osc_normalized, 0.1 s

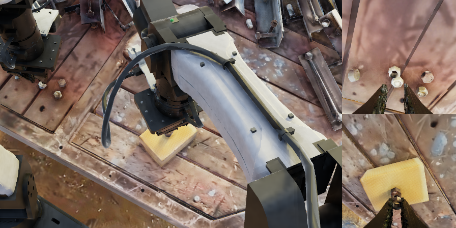R 245 102 73, 0 1 -100, 85 -53 0, 12. L 212 360 28, -4 -2 -100, 42 -91 0, 21. Camera 1 3 696, 38 16 -91, 51 -86 7

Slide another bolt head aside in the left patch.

[0.000, 0.001, -0.008, 0.000, 0.000, 0.000, 0.88, -0.001, -0.001, -0.012, 0.005, -0.004, 0.002, 0.56]
